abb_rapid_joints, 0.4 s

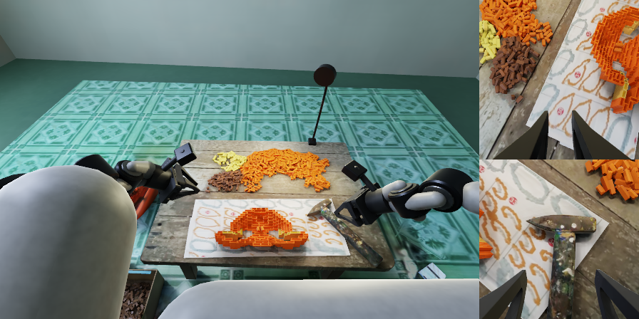R joints -16 78 -43 -122 54 30 -6, 420 -221 87, 37 39 -84, 60 -79 -10, 59. L joints -6 77 -23 -122 30 15 -40, 457 186 137, 26 -66 -71, -93 -37 0, 20. Torso joints 240. Base. Camera 66 58 641, 70 1 -71, 0 -100 -1
T_ROB_R: MoveAbsJ [-16.0,78.3,-43.1,-122.3,54.4,29.9,-5.8], vmax, fine, tool0;
T_ROB_R: g_MoveTo 59.3;
T_ROB_L: MoveAbsJ [-6.4,76.9,-23.3,-122.3,30.5,15.0,-40.2], vmax, fine, tool0;
T_ROB_L: g_MoveTo 20.2;
Set_torso [240.0];
Set_base [0.0,0.0,0.0];

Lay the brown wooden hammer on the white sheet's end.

T_ROB_R: MoveAbsJ [-13.2,77.4,-42.9,-118.4,51.2,25.0,-11.4], vmax, fine, tool0;
T_ROB_R: g_MoveTo 60.1;
T_ROB_L: MoveAbsJ [-6.4,77.0,-23.3,-122.3,30.7,15.0,-40.3], vmax, fine, tool0;
T_ROB_L: g_MoveTo 21.5;
